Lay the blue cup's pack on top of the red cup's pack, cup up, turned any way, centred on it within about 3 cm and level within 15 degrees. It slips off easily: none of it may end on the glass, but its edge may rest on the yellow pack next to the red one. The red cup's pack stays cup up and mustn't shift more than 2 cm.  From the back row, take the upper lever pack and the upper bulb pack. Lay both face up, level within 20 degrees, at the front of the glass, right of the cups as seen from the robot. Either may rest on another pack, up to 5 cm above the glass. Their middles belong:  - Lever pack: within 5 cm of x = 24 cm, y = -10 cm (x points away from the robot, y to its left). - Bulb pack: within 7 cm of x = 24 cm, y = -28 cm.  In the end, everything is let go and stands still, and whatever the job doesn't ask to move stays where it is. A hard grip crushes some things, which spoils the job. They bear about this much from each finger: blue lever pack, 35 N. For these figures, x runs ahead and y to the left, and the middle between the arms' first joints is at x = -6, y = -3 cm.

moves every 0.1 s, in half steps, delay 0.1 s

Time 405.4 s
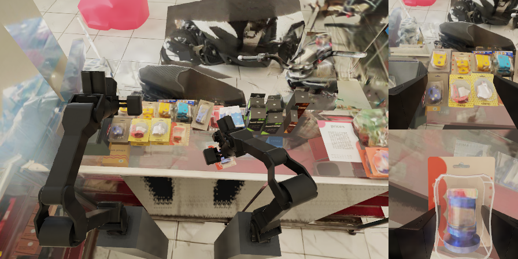C557 R533711356490596525594501533049 L438647375502567574600499498086

R500500500500500500495
R500500500500500500491
R500500500500500500495
R500500500500500500495
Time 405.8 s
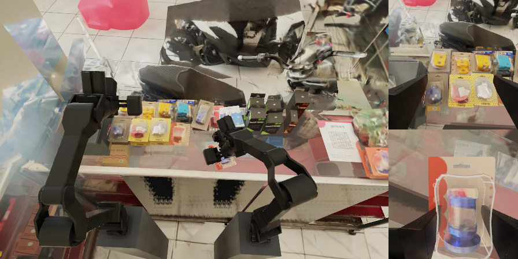C557 R533711356490596525594501533046 L438647375502567574600499498086

R489472505500500500495
R481442511500500500506
R460422524502502499500
R445422530
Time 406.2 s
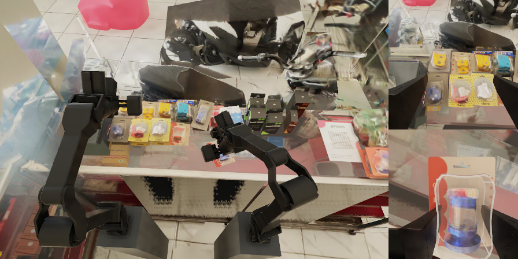C557 R530704357491596525594501533046 L438647375502567574600499498086

R452450525500506500500
R468480516500508500500
R475496513500510500500
R474492516500508500500
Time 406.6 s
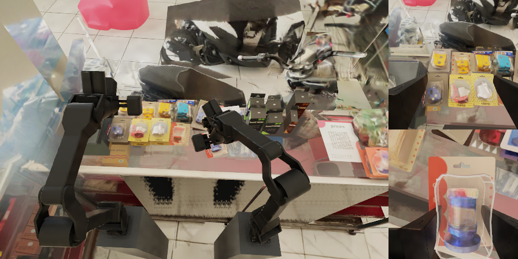C557 R522696362492596526596500529046 L438647375502567574600499498086

R474492516500508500500
R475492513500508500500
R475492513500508500500
R484494509
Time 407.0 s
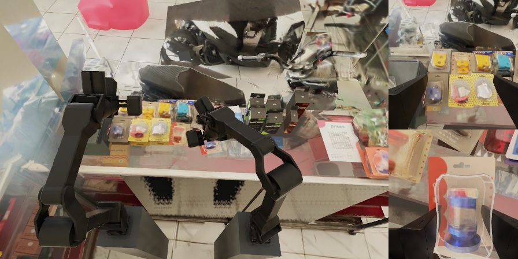C557 R517694365494596526597499524046 L438647375502567574600499498086

R484498509500504500500
R480500513500506500500
R474498516500508500500
R474498516500508500500
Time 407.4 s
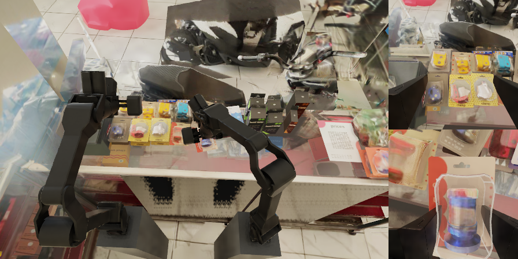C557 R513694367495596526598499521046 L438647375502567574600499498086

R473498514500506500500
R475500513500506500500
R475498513502506499500
R482498510
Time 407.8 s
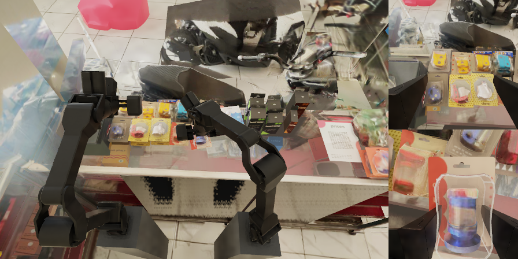C557 R507694370497596526599499516046 L438647375502567574600499498086

R482498510500506500500
R480498513500508500500
R476498515500508500500
R473500514500506500500
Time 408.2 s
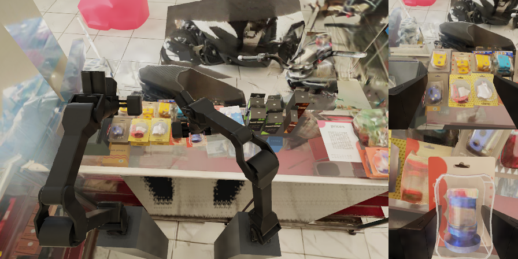C557 R503694372499596527599498512046 L438647375502567574600499498086

R474498516500506500500
R474498516500508500500
R473498514500508500500
R482500508
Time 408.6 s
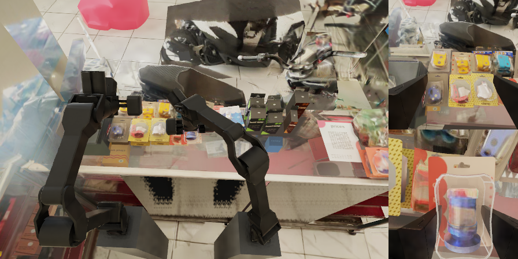C557 R498694375500596527600498508046 L438647375502567574600499498086

R484500509500504500500
R479498511500506500500
R477498512
R479498511500504500500
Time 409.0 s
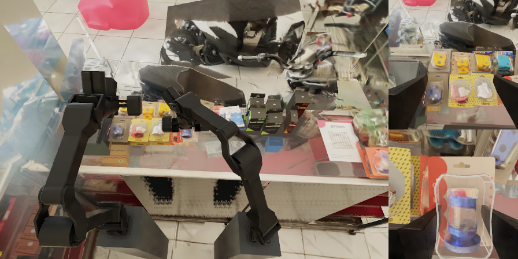C557 R494695377501596527600498504046 L438647375502567574600499498086

R482500510500506500500
R484498509
R483498507501504502500
R485498506501504502500
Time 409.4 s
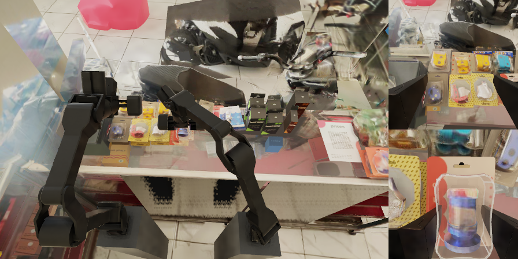C557 R490695379502596527600497501046 L438647375502567574600499498086

R488500507
R490498507502504499500
R492498506
R493502505
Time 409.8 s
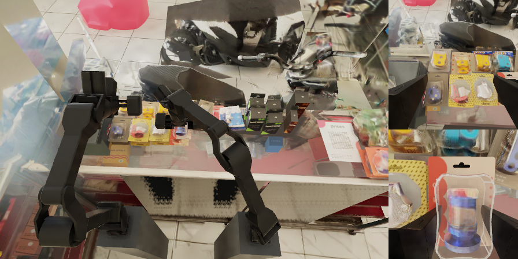C557 R488695380503596527600497499046 L438647375502567574600499498086

R493506503
R494508502500502500500
R494506502
R495504504
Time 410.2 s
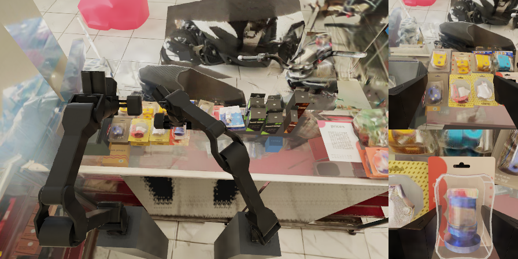C557 R487696381503596527600497498046 L438647375502567574600499498086

R495506504500502500500
R495506504
R495506504
R494506502
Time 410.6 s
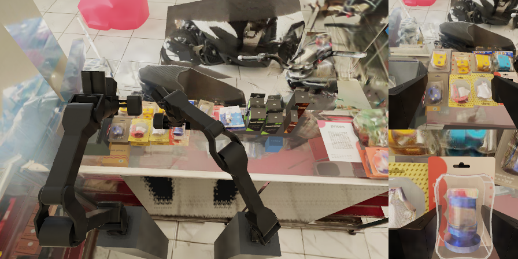C557 R486698381504596527600497497046 L438647375502567574600499498086

R496506502500502500500
R496504502
R499502503
hold
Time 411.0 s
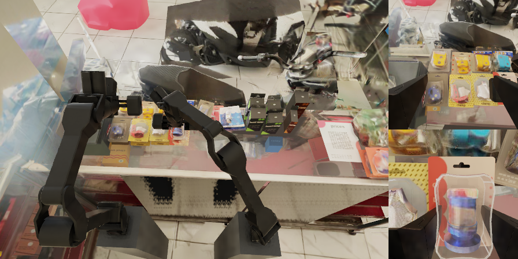C557 R485699382504596527600497496046 L438647375502567574600499498086

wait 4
R500502500
R500508500
R502508499
R503510501
R500506500
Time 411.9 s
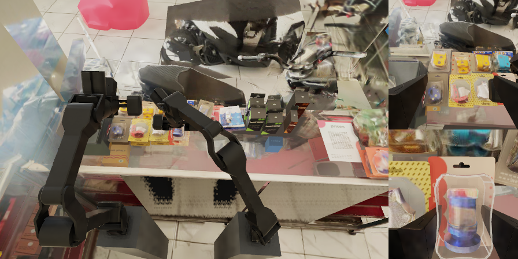C557 R485700382504596527600497496046 L438647375502567574600499498086

R500506500
R500508500499502498500
R500508500
R500506500
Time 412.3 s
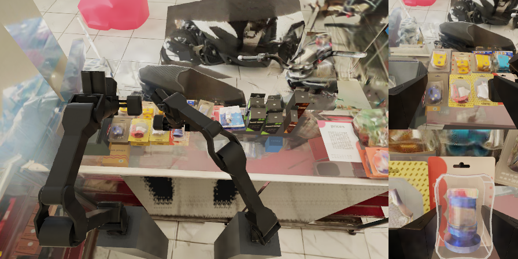C557 R485701382505596527600497495046 L438647375502567574600499498086

R499510498
R500510500
R500508500
R500508500
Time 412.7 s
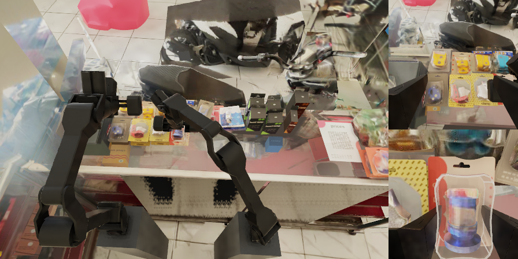C557 R485703382505596527600496495046 L438647375502567574600499498086

R500500500
R500500500
hold
hold
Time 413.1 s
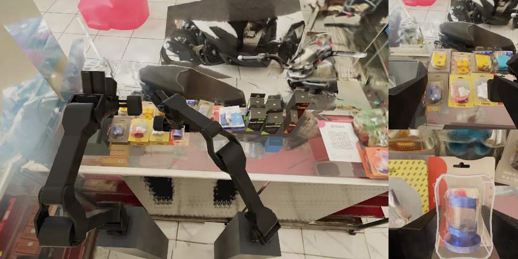C557 R485703382505596527600496495046 L438647375502567574600499498086

R500504500500500500520
R500504500500500500520
R500502500500500500511
hold
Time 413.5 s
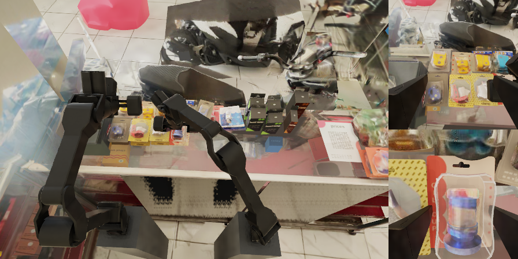C557 R485703382505596527600496495067 L438647375502567574600499498086

hold
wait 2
R499474492500500500505
R499448483500500500505
R499430477500500500508
